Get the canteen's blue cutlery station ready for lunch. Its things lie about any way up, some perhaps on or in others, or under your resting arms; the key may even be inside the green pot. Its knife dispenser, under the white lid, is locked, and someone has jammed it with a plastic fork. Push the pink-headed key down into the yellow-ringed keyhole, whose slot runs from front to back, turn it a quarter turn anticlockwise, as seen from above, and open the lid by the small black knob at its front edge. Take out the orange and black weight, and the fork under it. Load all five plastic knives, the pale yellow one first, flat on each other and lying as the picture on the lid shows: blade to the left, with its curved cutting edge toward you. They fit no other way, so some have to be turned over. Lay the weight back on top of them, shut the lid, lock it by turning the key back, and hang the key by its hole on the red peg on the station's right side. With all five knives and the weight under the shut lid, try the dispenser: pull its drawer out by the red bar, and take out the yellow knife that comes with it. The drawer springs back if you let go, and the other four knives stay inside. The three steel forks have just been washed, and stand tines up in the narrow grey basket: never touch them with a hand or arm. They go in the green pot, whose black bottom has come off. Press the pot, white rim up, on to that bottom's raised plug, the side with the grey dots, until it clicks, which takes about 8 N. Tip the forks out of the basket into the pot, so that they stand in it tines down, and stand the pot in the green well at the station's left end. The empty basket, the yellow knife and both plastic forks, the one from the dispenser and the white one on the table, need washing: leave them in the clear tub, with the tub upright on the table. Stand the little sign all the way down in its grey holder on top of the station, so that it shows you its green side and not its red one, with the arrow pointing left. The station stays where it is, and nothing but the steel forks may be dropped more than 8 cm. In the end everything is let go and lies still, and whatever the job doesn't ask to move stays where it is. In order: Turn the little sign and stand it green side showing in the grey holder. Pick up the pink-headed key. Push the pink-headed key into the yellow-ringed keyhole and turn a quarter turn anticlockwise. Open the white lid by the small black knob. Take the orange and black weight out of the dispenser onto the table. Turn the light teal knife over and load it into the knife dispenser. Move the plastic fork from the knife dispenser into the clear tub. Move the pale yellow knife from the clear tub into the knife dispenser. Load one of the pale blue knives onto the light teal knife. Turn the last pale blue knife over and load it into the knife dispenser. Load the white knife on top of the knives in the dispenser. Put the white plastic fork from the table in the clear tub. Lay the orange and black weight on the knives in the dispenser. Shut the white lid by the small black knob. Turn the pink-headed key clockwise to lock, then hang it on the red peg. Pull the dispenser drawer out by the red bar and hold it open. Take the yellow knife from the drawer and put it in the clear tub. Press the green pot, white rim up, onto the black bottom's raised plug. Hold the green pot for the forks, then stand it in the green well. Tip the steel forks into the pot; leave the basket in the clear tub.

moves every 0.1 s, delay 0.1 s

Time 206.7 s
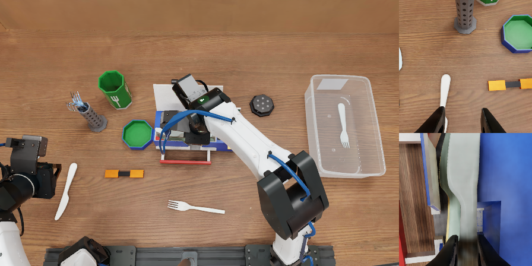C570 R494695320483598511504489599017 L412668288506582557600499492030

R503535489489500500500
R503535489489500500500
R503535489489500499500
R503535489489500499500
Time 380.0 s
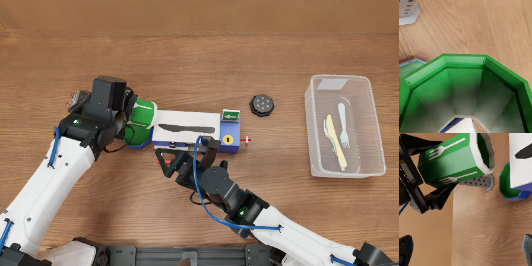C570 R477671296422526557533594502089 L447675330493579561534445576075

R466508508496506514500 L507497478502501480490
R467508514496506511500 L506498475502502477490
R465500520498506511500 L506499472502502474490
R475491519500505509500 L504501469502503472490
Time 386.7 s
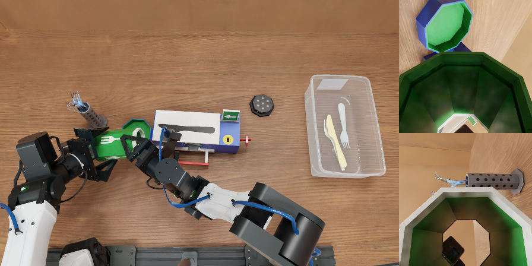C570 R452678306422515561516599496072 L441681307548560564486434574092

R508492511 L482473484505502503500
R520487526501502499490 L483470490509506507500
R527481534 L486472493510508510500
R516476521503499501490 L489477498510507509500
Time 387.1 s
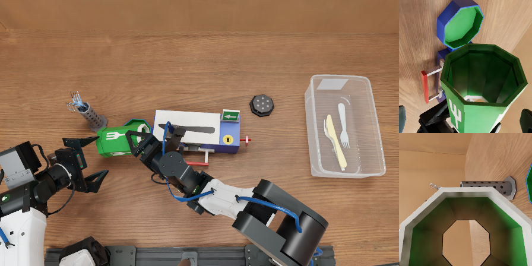C570 R457679312424519562519598493072 L436677299547563562485437576093

R511473515504495501490 L491479502512508512500
R513476515504493498490 L491482502511509513500
R520477521503493497490 L490482501511509515500
R513477515504494499490 L491484503509507513500
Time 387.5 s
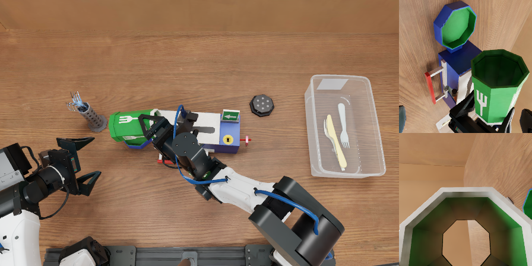C570 R465675321426521564521597492072 L434673297546563563496431572093

R512477512505492499490 L491485503509507514500
R516481512504492496490 L489486502508507515500
R523482517504492495490 L488486501509508517500
R516480512505493497490 L489488502508506515500
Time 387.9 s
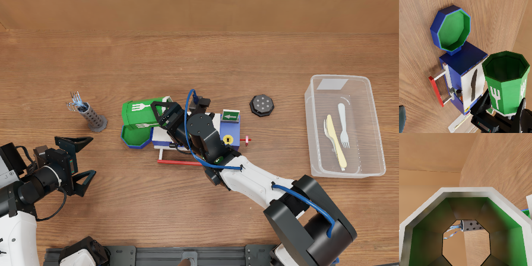C570 R473673329426526563526596491072 L433671297544564563508427568093

R515480509506491496490 L489489501507507515500
R519483510505490493490 L488489500507507516500
R525483514505490491490 L486488501508508518500
R517481510506492494490 L488489502507506515500
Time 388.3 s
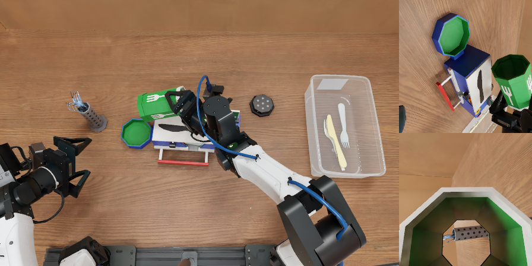C570 R482673335427532561533594490072 L431670296541566563522426563093

R515480508507490492490 L488489502507507516500
R519484509506489489490 L487489500507508517500
R524483512507490488490 L486489500507509518500
R527482516508490486490 L485489500508510520500
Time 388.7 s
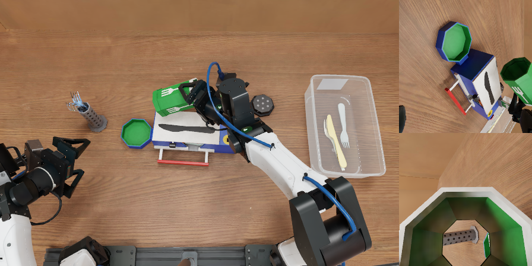C570 R492672341430542558544589490072 L429669295538568563535427558093

R527486515507488484490 L485489499508512522500
R519488512508488487490 L486490500507510519500
R520494514507488484490 L485489500507511521500
R523505514503487480490 L484489499507512523500
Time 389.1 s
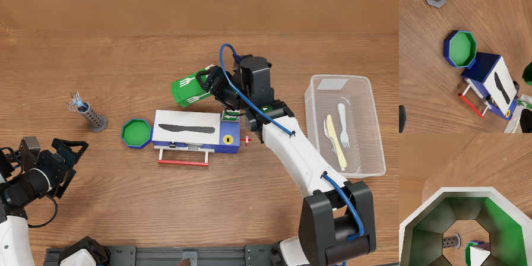C570 R503667347435551556558581495072 L427668294533570563552431550093

R515506511504489485490 L487490499506510519500
R518503513506489484490 L486490499506511520500
R522506512503489481490 L485490498505513522500
R528508515503489478490 L483490498505515525500
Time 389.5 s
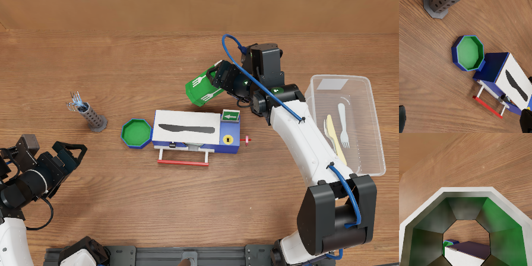C570 R511668350441563551572569499072 L424667293529573562568439541093

R533509518505490476490 L482491498505516526500
R533511516504489474490 L481492497505517526500
R532513514503489474490 L481493497504517527500
R533515513503489474490 L481494497503518527500
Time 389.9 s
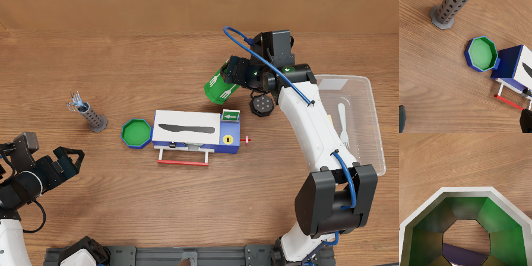C570 R522670354454575547587550505072 L421667291522576561584454527093

R535517511502490473490 L482495496503518527500
R536519509502490473490 L481496496502518526500
R536520508501490473490 L482497496502519526500
R535521506500491475490 L483498496501518525500
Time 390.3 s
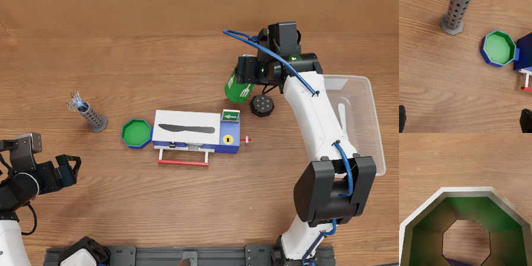C570 R533673357472584547596525513072 L417668289515580559596474511093

R531521505499492478490 L484498497501517523500
R524519504499493482490 L486498497500514520500
R517520502498495488490 L489498498500509514500
R511521501498496493490 L491497500501505509500
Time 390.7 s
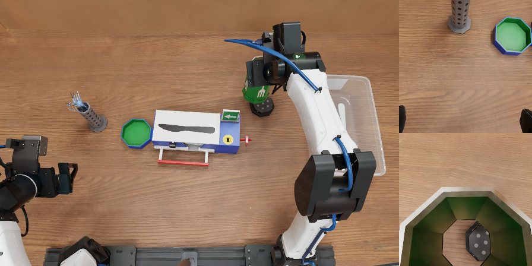C570 R542677359487587547598505518072 L414669288509582557600492495093

R508523500497497497490 L493496501501502506500
R505528496495498498490 L494496501501501504500
R503532493494498499490 L494496501501500504500
R502532493494498499490 L494496501501500504500
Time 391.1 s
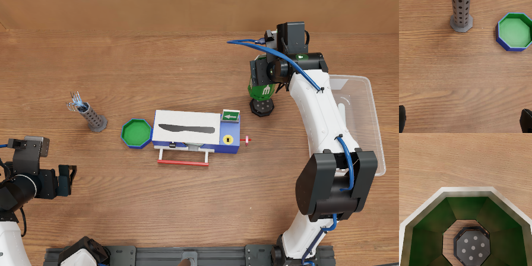C570 R545677361490586550598500520072 L413669287508582556600496492093

R503531493493498499490 L495496501501500503500
R503529493494498499490 L496497501
R501527494494498500490 L498496501
R500525493494498500490 L499497502
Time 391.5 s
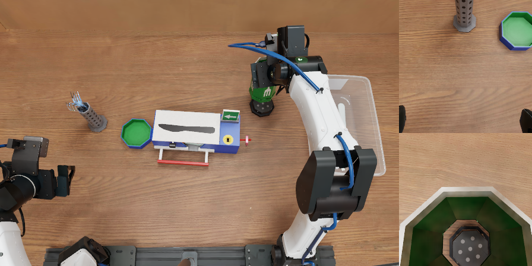C570 R546680361490586549598499520072 L412669287506582556600498492093

R499523493494498500490 L499497501
R498522493494498500490
R498522493494498500490
R498522493494498500490
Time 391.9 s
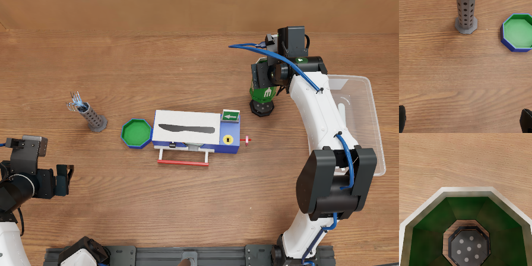C570 R547681361491587549598499520072 L412668288505582557600499492093

R498519494495499501490
R498511496497499501490
R498503498
hold
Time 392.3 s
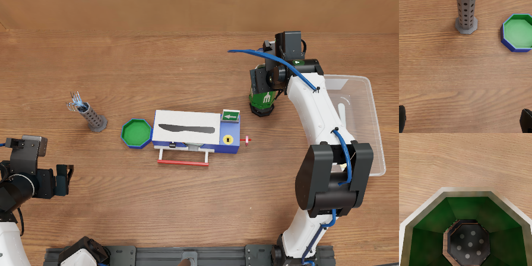C570 R547686359491589545598500521072 L412668288505582557600499492093

hold
hold
hold
hold
hold
